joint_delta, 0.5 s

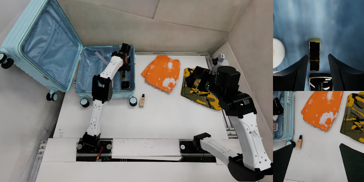R joints 17 54 79 -53 6 23, 252 -235 353, 87 16 -46, 1 -95 -31, 95. L joints -18 143 134 -53 -9 -16, 544 150 66, 48 2 -88, 1 -100 -1, 42. Camera -168 52 955, 51 1 -86, 0 -100 0

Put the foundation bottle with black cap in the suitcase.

L410275392451434464501
